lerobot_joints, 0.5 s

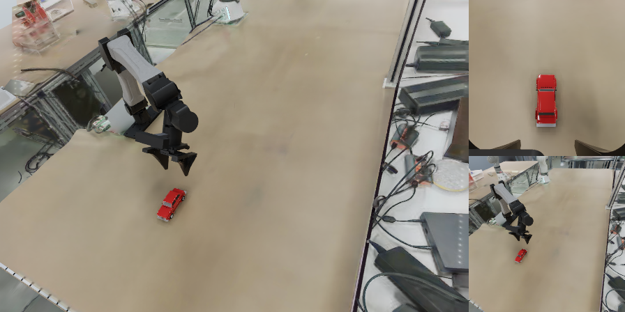R joints -24 114 94 -53 35 60, 362 -232 101, -2 -62 -78, -100 -1 3, 74. Camera 855 -611 749, -39 55 -74, 89 43 -15
{"j1.pos": -23.7, "j2.pos": 114.2, "j3.pos": 94.0, "j4.pos": -53.2, "j5.pos": 35.2, "j6.pos": 59.9, "grip.pos": 100}

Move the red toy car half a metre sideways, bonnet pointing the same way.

{"j1.pos": -23.3, "j2.pos": 112.8, "j3.pos": 95.2, "j4.pos": -54.8, "j5.pos": 35.6, "j6.pos": 60.3, "grip.pos": 100}
